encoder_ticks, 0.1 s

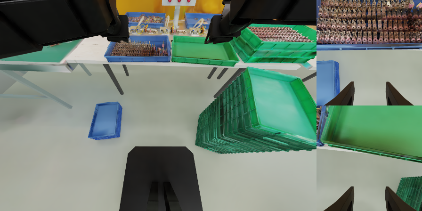R joints -103 42 104 -104 -110 -56 38, 663 -204 183, 61 5 -79, 7 -100 -1, 35. L joints 90 -38 -89 103 88 66 -53, 673 185 180, 64 0 -77, 0 -100 0, 35. Torso joints 120. Base. Camera 219 26 379, 50 0 -87, 0 -100 0
876,2522,3233,868,798,1415,2483,35,3074,1620,1034,3223,3052,2797,1449,35,120,0,0,2048

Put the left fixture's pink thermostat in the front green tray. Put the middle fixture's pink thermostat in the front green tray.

876,2522,3233,868,798,1415,2483,35,3074,1620,1034,3223,3051,2797,1449,35,120,10,-1,2047
